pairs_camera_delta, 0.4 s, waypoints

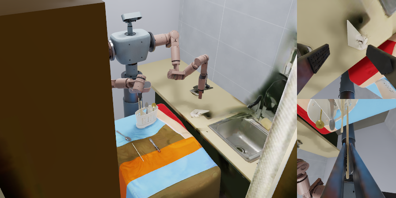R -72 -41 1926, -9 28 95, -99 7 -11, 4. L 431 -36 2141, 1 84 55, -33 52 -79, 82. Camera 1334, 0 -83 -56

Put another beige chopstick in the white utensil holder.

R: position x=+0 y=+50 z=+23 rotation rx=-0.6 ry=+0.2 rz=+0.2 grip=-4 | L: position x=+0 y=+0 z=+0 rotation rx=+0.1 ry=+0.0 rz=+0.0
